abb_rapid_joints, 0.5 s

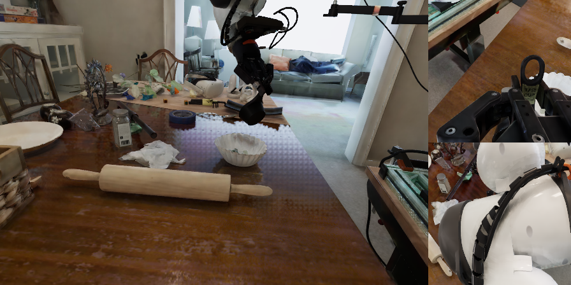R joints -14 38 -22 -81 22 69 8, 465 -193 194, -52 55 -65, 73 68 -1, 22. Camera 464 515 332, 17 -90 -41, -97 -22 7
MoveAbsJ [-13.9,38.4,-21.8,-80.9,22.5,68.7,7.7], vmax, fine, tool0;
g_MoveTo 21.8;

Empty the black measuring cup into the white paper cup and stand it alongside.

MoveAbsJ [-5.0,16.2,-25.3,-118.7,11.0,108.8,0.5], vmax, fine, tool0;
g_MoveTo 0.4;
